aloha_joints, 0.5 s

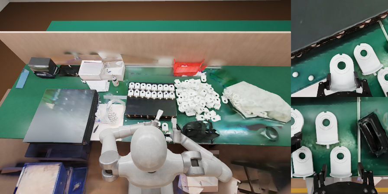R joints -4 48 -34 -131 107 35 -79, 273 -186 56, 30 4 -95, -6 -100 -6, 71. L joints -50 13 84 -95 -115 31 74, 363 -70 56, 33 -17 -93, -41 -91 2, 53. Camera -81 14 1349, 51 1 -86, -3 -100 -2
[-0.879, 0.222, 1.473, -1.665, -2.009, 0.535, 1.297, 0.75, -0.078, 0.844, -0.587, -2.286, 1.870, 0.613, -1.378, 1.00]

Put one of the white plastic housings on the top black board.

[-1.064, 0.485, 1.381, -1.785, -2.224, 0.550, 1.257, 0.59, 0.227, 0.950, -0.957, -2.266, 1.915, 0.373, -1.384, 1.00]
